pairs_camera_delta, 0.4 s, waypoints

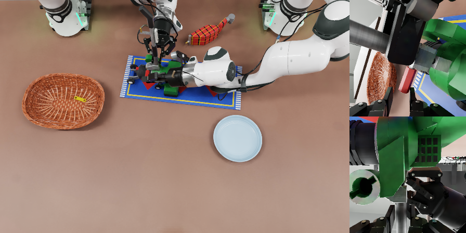R -73 -228 1018, -13 96 -26, 99 12 -4, 26. L -114 -151 1039, -88 0 47, 47 3 88, 28. Camera 1039, -2 -33 -94

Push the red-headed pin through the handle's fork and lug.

R: position x=+0 y=-5 z=+3 rotation rx=+0.2 ry=+0.4 rz=+0.3 grip=-1 | L: position x=-1 y=+1 z=+0 rotation rx=+16.6 ry=+0.7 rz=-8.1 grip=+1
